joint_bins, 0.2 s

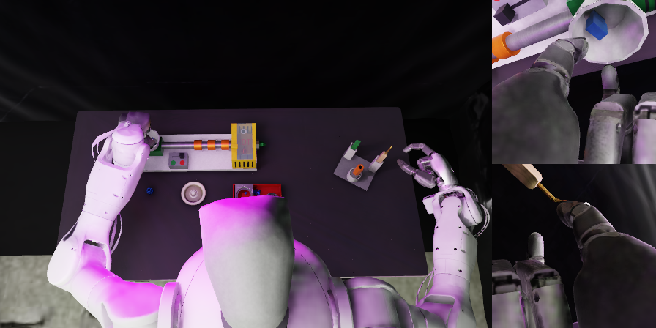R joints -8 -48 110 79 -84 16 23, 433 -470 178, 52 72 -45, -82 58 -2, 29, tips -50 -74 200, -47 -111 199, -28 -77 98, -6 -78 91, 12 -85 82. L joints 45 -48 54 88 -123 41 -22, 548 310 132, 6 3 -100, 94 33 6, 26, tips -47 79 195, -46 113 195, -26 79 99, -6 81 93, 13 86 83. Camera 22 17 1262, 35 -1 -94, -3 -100 0

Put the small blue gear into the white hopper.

128 128 128 128 128 128 128 82 128 128 128 128 128 128 128 128 128 128 128 128 128 128 128 129 127 129 130 129 131 127 78 128 128 128 128 128 128 128 128 128 128 128 128 128 128 128
